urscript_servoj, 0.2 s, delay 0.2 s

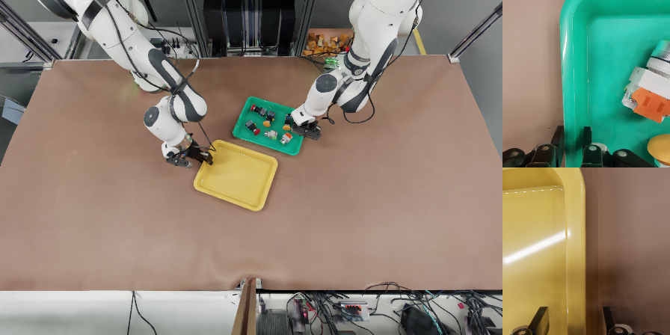R joints 23 27 13 -131 48 171 6, 469 -203 24, 10 32 -94, -30 -89 -34, 47. L joints -23 15 -14 -151 14 166 -29, 327 262 27, 0 -1 -100, -35 -94 1, 16. Camera 828 26 939, -34 -2 -94, 0 100 -2
servoj([0.3930, 0.4796, 0.2199, -2.2796, 0.8332, 2.9858, 0.1006]) # right
rq_move(114) # right
servoj([-0.4030, 0.2566, -0.2390, -2.6284, 0.2481, 2.9016, -0.5115]) # left
rq_move(207) # left

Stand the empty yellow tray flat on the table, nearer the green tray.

servoj([0.4219, 0.3597, 0.1636, -2.3451, 0.7827, 2.9351, 0.1630]) # right
rq_move(115) # right
servoj([-0.3990, 0.2513, -0.2431, -2.6415, 0.2456, 2.9030, -0.5050]) # left
rq_move(254) # left
